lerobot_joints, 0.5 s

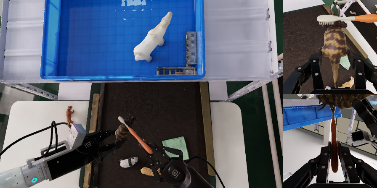R joints 35 -59 -54 65 9 -49 106, 422 54 345, 60 80 8, -79 61 -9, 13. L joints -65 28 63 -72 39 45 -33, 441 146 261, 44 -71 -55, -56 -69 46, 47. Camera 446 8 895, 23 11 -97, 7 -99 -10
{"right_j1.pos": 34.7, "right_j2.pos": -59.4, "right_j3.pos": -54.5, "right_j4.pos": 64.7, "right_j5.pos": 8.6, "right_j6.pos": -49.4, "right_j7.pos": 105.6, "right_grip.pos": 13, "left_j1.pos": -65.4, "left_j2.pos": 27.5, "left_j3.pos": 63.2, "left_j4.pos": -72.2, "left_j5.pos": 39.4, "left_j6.pos": 45.3, "left_j7.pos": -32.7, "left_grip.pos": 48}

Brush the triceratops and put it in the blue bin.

{"right_j1.pos": 31.9, "right_j2.pos": -55.6, "right_j3.pos": -53.4, "right_j4.pos": 69.9, "right_j5.pos": 9.4, "right_j6.pos": -48.8, "right_j7.pos": 105.2, "right_grip.pos": 0, "left_j1.pos": -65.4, "left_j2.pos": 27.5, "left_j3.pos": 63.2, "left_j4.pos": -72.2, "left_j5.pos": 39.4, "left_j6.pos": 45.3, "left_j7.pos": -32.7, "left_grip.pos": 2}
